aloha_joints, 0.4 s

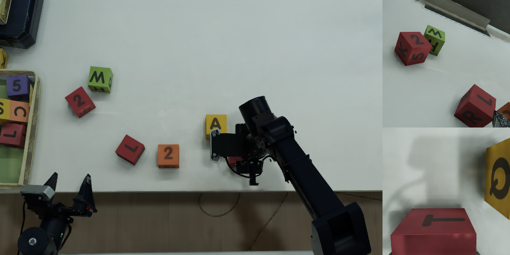R joints 23 102 74 -52 -14 -65, 306 -117 44, 0 28 -96, 100 1 0, 43. L joints 6 2 1 -11 19 -22, 232 266 108, 95 -22 -23, -10 -89 44, 88. Camera 49 -4 1361, 24 0 -97, 1 -100 0
[0.097, 0.041, 0.019, -0.192, 0.334, -0.380, 1.00, 0.409, 1.784, 1.287, -0.915, -0.239, -1.141, 0.49]

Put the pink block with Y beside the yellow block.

[0.097, 0.041, 0.019, -0.192, 0.334, -0.380, 1.00, 0.409, 1.784, 1.281, -0.909, -0.241, -1.141, 0.79]
